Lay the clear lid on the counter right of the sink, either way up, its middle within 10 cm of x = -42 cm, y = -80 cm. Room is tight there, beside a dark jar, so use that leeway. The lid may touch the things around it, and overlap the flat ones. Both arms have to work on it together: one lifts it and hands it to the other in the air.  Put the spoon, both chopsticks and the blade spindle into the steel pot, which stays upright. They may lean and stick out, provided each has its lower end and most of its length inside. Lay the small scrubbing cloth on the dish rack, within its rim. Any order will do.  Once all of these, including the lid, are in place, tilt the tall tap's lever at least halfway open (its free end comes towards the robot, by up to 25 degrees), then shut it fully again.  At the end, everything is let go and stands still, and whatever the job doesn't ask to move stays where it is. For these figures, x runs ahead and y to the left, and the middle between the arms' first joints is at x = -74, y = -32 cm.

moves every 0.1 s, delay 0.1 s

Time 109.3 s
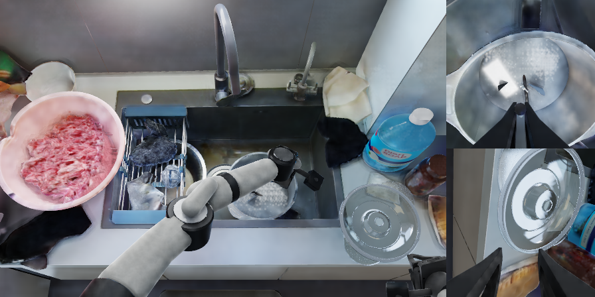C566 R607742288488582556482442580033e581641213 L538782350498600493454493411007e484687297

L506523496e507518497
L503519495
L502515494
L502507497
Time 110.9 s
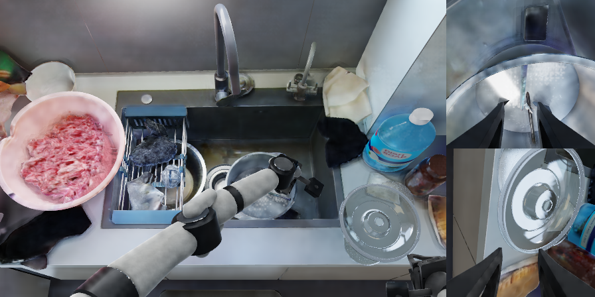C566 R607742288488582556482442580033e581641213 L541790349500600493453494412034e487694295

hold
hold
hold
L500489500
L499479500
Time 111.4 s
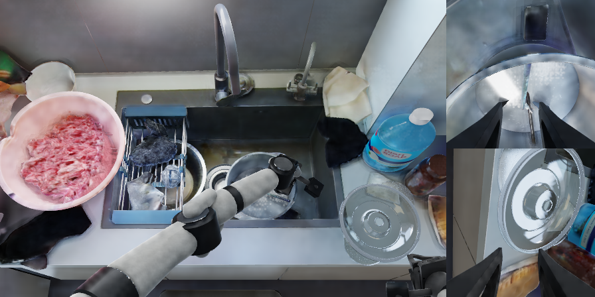C566 R607742288488582556482442580033e581641213 L540790348499600491454492412034e485693296

R495498506501499499511 L498460506
R490497512502498498511 L496450507
R479493526506495496507 L487445506e464472515
R471489535509493495500 L481443504502499501500e461470513
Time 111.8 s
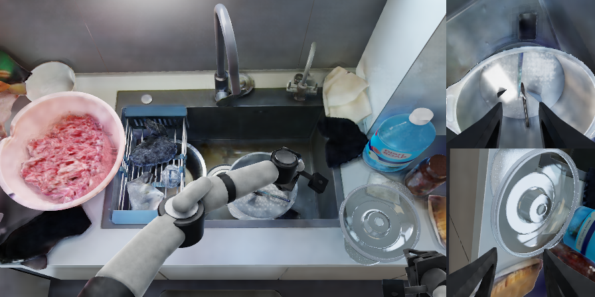C566 R603740292489580559479440577044e581642213 L540772347500600492453493412034e475685300

R463485543511491494500 L468453499501496500500
R459486547511490494500 L458462496502495500500
R456487549512490494500 L446475492502494499500
R455487550512489493500 L439482489503493499500
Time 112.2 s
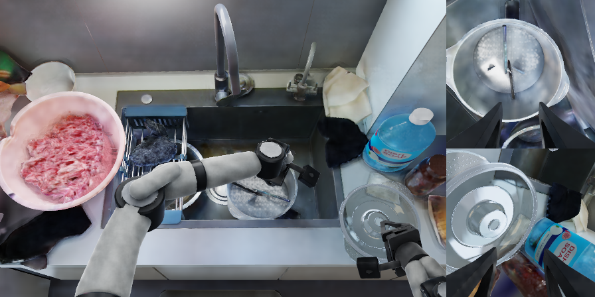C566 R589735310489571569464432564044e583644215 L527756343502600492457494410034e456675302

R451489550512489494500 L436487486502493500500
R450492550511490495500 L437486485502493499500
R448495549511490495500 L438485485503492499500
R447498548511489494500 L437485484502492499500
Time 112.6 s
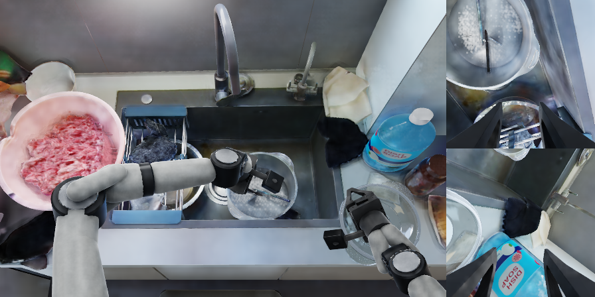C566 R571731330485560579451427547044e589648227 L503751336505600494466496406034e432667297

R445502546510490495500 L436485484502492499500
R445504545509490495500 L435484483502492498500
R445504545509490495500 L438485483502493498500
R447504545509491495500 L441485483502493499500
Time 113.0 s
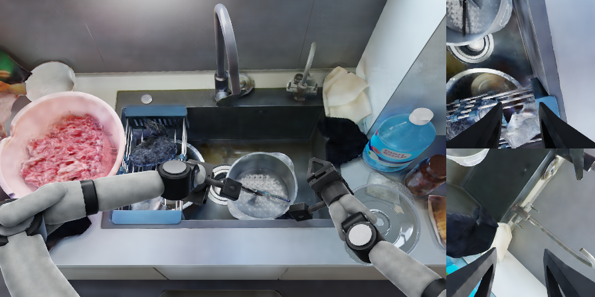C566 R550730349479549585439426528044e592657246 L478746328507600495475497403034e413659283

R448504544509491495500 L450486486502493499500e468485455
R448503543509491495500 L458487488502494498500e474488458
R449504544509492495500 L476493495502497499500
R448505545509492495500 L492497499
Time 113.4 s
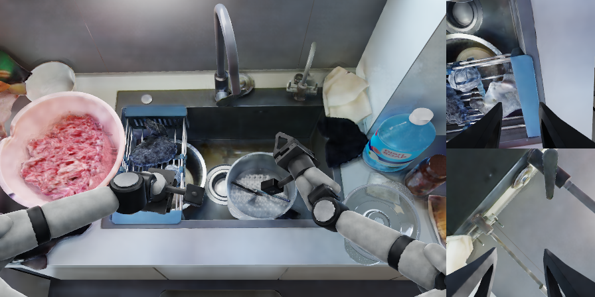C566 R532730367473539588431428510044e589667266 L460742323509600498484499401034e402654269

R453509547507493497500 L502498500
R459513547504495498500 L503498500
R469516542501497499500 L502499501
R473518535 L502499501
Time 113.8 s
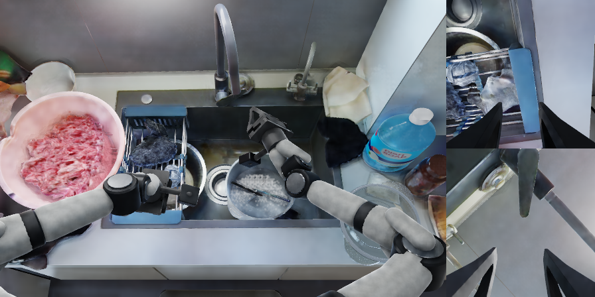C566 R518733387469533589428431500044e581678281 L461742323509600498484499401034e402653267

R484512519
R491506504
R495503498
R497503499
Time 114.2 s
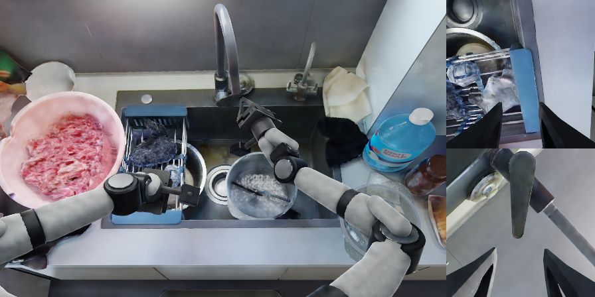C566 R514736392468533589428431500044e576683286 L461742323509600498483500401034e402653267

R497503499
R498503499
R499502499
hold
hold
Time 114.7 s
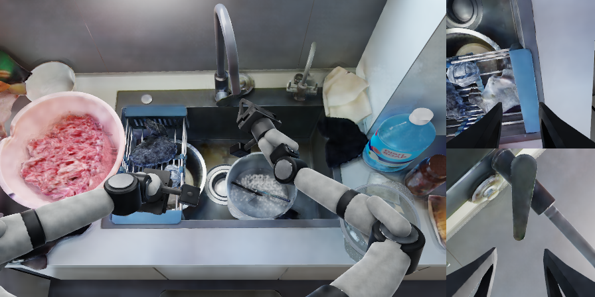C566 R514737392468534589428431500044e575684287 L461742323509600498483500401034e402653268

hold
R497503508
R494508516
R490511521
R486513521
R486510519
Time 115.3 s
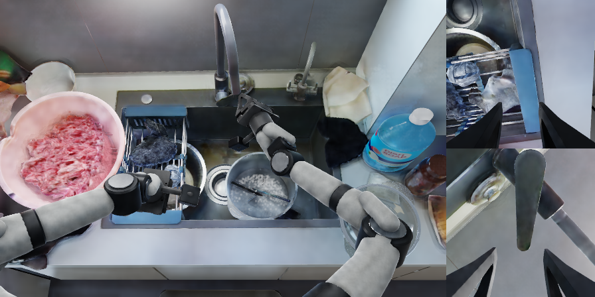C566 R513741400469535589427432502044e570687291 L461742323509600498483500401034e402653268

R487508518
R489506513
R491505510
R493502504
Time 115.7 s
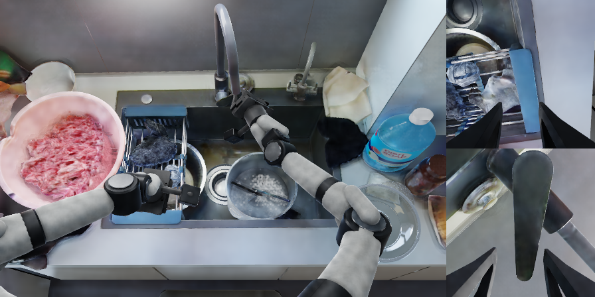C566 R510744406469535588427431501044e565691294 L461742323509600498483500401034e402653268

R496499501
R497499500501500500494
R498499500501500500494
R498500500501500500488
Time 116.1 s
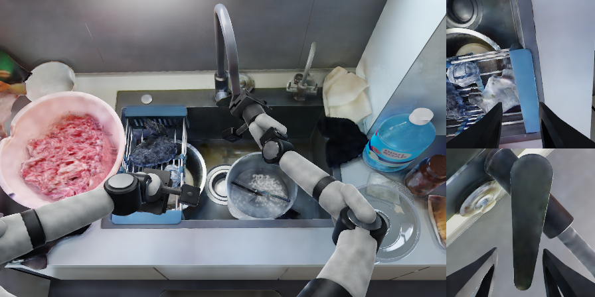C566 R509744406469535588427431501038e564692295 L461742323509600498483500401034e402653268

R499500499500499500488
R498499500500499501488
R500499500501500501488
R501500500500500500488
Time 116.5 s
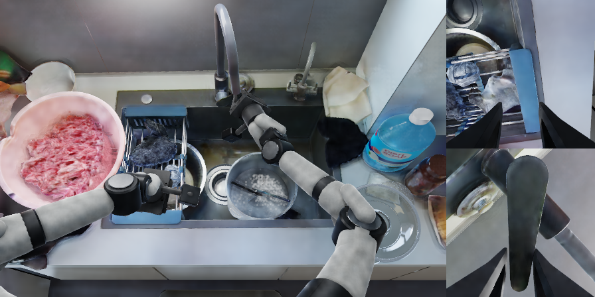C566 R508743406468534588428431500021e563692295 L461742323509600498483500401034e402653268

R501502500500500500488
R501501500500501500494
R501501500500501500494
R501500500500500500494
